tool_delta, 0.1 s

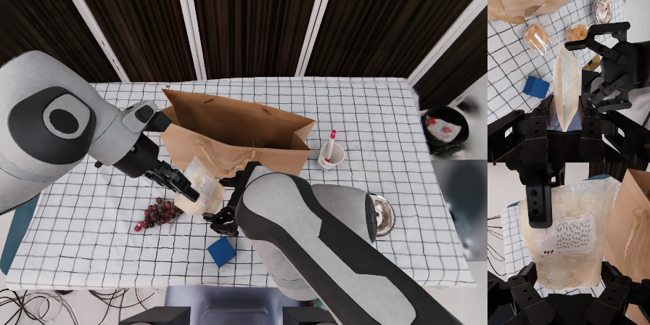R -61 578 148, -73 63 24, 39 10 92, 76. L -118 528 149, 56 77 -31, 67 -64 -37, 30. Camera 842, 0 93 38, 100 0 0

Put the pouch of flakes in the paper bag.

R500500499500500500483 L499499500500500500470
